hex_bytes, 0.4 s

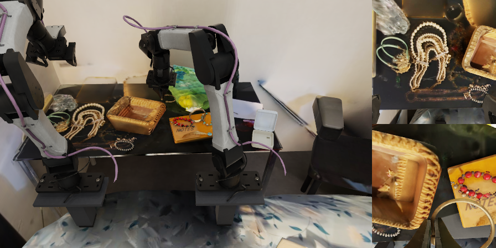R -97 555 803, -7 98 16, 99 8 -8, 3. L -419 398 764, -1 89 46, 100 0 2, 90. Camera 713, -1 66 75, 100 1 0

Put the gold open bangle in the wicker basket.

86D5CD8598477CA787FFF800800800800800800000
